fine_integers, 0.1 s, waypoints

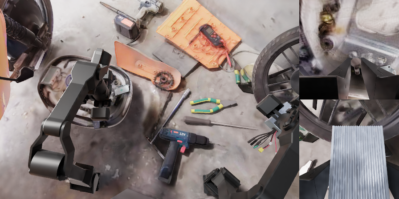R 215 -436 183, 37 -40 -84, -74 -67 0, 60. L 294 178 106, 0 0 -100, 100 2 0, 11. Camera 32 1 853, 34 1 -94, 2 -100 -1
21451,-43595,18340,25723,-11367,7645,5984,29372,17799,10621,21949,22436,-39,1065

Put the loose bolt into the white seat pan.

21426,-43632,18341,25710,-11456,7598,1934,29396,17794,9620,21927,22467,44,0
